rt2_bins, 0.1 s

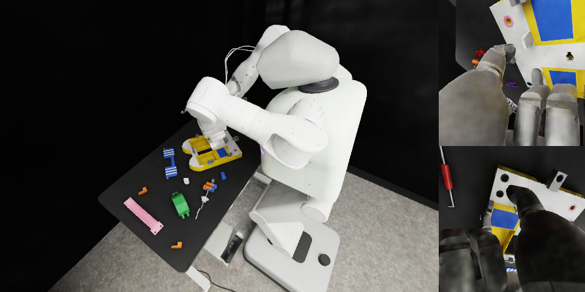R 476 -167 135, -1 -27 -96, -84 -52 15, 41, tips -49 -72 199, -48 -124 200, -24 -79 96, -4 -83 91, 16 -88 80. L 380 -13 124, -32 -22 -92, 92 -28 -25, 39, tips -46 71 198, -46 120 199, -25 76 100, -5 79 94, 14 83 85. Camera -22 656 935, 36 -57 -74, -84 -54 0

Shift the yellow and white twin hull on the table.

0 129 130 126 128 126 133 147 128 128 128 128 128 128 128 128 128 128 128 128 128 128 128 128 124 126 126 127 127 151 128 128 128 128 128 128 128 128 128 128 128 128 128 128 128
